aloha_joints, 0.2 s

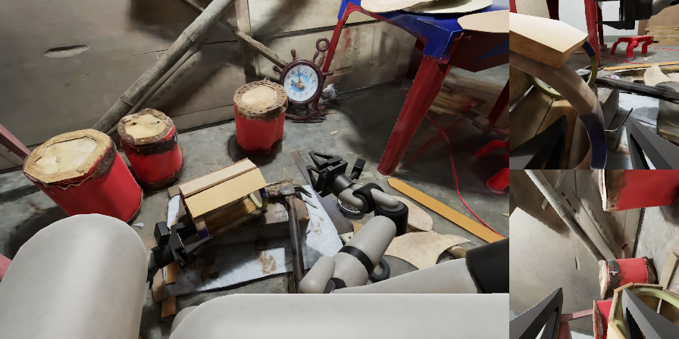R joints 15 -39 35 -112 38 77 -22, 575 -101 299, 85 52 -3, -4 1 -100, 50. L joints 16 36 -8 -72 40 -48 -71, 414 193 188, 51 -86 7, -86 -51 -2, 49. Torso joints 56. Base. Camera 64 61 791, 70 0 -72, 0 -100 0
[0.283, 0.630, -0.140, -1.253, 0.691, -0.833, -1.243, 0.55, 0.270, -0.675, 0.604, -1.954, 0.658, 1.339, -0.377, 0.55, 0.056, 0.000, 0.000, 0.000]

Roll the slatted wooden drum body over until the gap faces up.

[0.254, 0.555, -0.110, -1.153, 0.648, -0.922, -1.297, 0.56, 0.270, -0.675, 0.604, -1.954, 0.658, 1.339, -0.377, 0.56, 0.056, 0.000, 0.000, 0.000]
